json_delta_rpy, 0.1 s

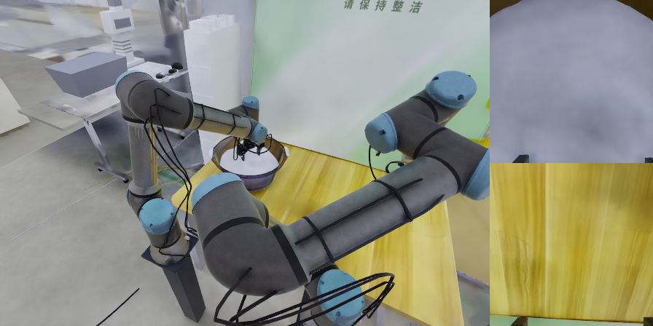R 373 -357 436, 48 0 -88, -2 100 -1, 87. L 542 196 124, 0 0 -100, -82 58 0, 87. Camera -330 -189 886, 69 33 -64, 43 -90 -1

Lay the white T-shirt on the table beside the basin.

{"left": {"position": {"x": -0.1, "y": -0.1, "z": -1.1}}}
